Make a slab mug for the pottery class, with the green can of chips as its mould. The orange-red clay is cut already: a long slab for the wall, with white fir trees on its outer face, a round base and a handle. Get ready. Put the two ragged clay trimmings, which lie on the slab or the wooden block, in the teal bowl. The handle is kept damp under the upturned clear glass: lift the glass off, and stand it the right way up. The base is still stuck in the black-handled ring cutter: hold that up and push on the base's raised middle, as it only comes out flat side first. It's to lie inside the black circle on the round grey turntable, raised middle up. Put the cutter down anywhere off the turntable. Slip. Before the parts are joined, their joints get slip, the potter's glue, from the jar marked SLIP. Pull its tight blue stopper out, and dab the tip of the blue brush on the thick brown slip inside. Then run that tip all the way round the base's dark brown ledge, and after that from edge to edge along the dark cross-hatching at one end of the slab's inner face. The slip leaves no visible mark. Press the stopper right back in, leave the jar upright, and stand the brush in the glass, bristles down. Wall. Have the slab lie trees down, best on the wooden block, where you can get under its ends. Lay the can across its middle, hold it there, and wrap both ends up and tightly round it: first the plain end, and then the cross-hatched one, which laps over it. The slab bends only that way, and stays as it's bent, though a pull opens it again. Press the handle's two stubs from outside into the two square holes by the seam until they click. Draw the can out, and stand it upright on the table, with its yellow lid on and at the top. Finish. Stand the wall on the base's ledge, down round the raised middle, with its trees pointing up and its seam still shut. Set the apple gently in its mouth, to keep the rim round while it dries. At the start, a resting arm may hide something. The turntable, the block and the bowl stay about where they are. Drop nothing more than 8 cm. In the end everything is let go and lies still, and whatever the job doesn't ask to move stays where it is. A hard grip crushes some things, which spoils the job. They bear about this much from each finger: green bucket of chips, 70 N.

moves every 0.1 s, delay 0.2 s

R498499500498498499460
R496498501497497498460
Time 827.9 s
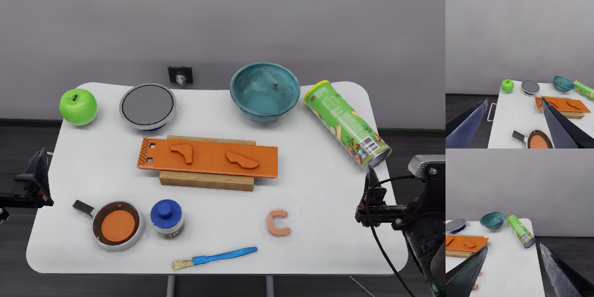C558 R562631321499524597600504500088 L422619323514509599598486488087

R492493502494493496469
R489489502492490494489
R486487502491487493500
R485490502489486492500
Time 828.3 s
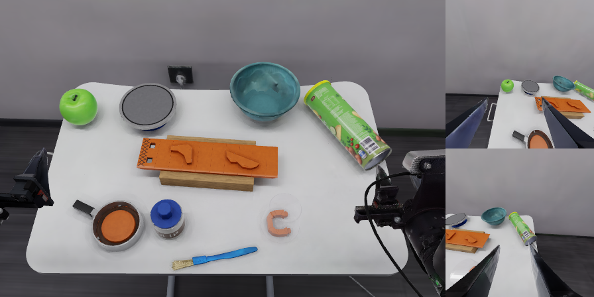C558 R561630321495531595600500506046 L422619323514509599598486488087

R484491502488485491500
R484490502488485491500
R482494503488485491500
R480498504487485491500
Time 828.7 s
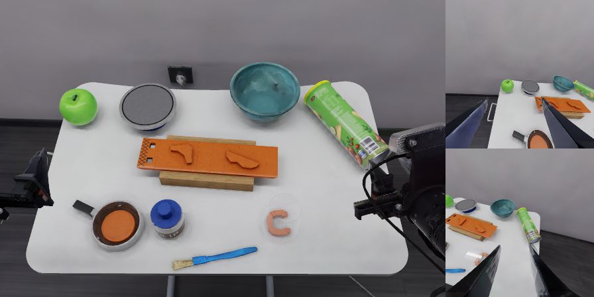C558 R556626322483546587597492523045 L422619323514509599598486488087

R478503506487485491500
R476506508488486492500
R475508509488486492500
R476510509488486491500
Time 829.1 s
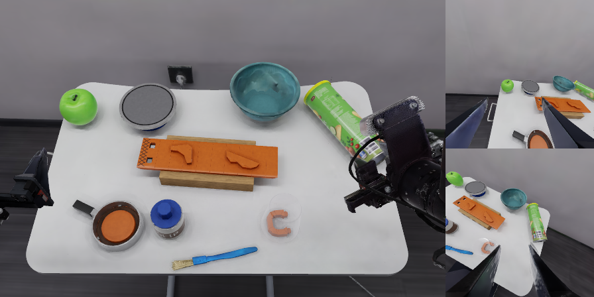C558 R549626324475562574590487542045 L422619323514509599598486488087

R476508510489486491500
R475510510488486492500
R473514512488487492500
R472517513488487492500
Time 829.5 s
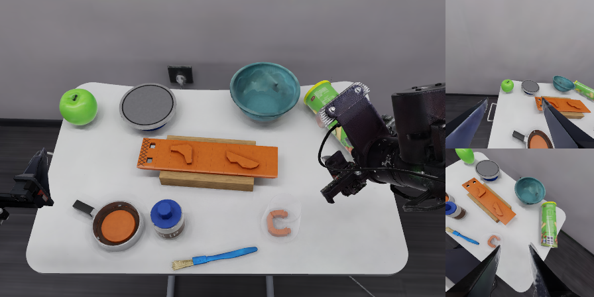C558 R539630327470576557579486560045 L422619323514509599598486488087

R482511508493491494500
R483512508494492495500
R478516511492491494500
R478518511492491494500
